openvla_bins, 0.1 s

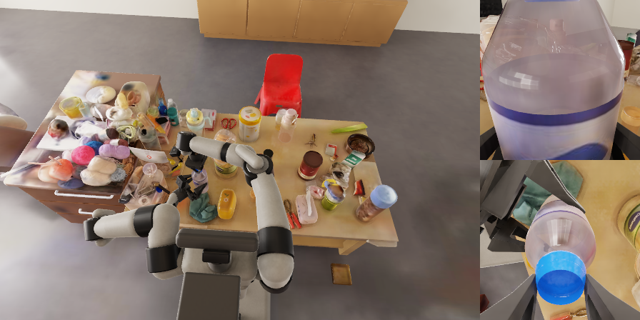R -177 35 1104, -2 57 82, 24 -79 56, 35. L -183 92 1188, 75 -54 39, 67 62 -41, 66. Camera 1263, 2 -56 -83

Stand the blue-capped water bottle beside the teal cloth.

128 126 124 128 128 128 0 128 128 128 128 128 128 71
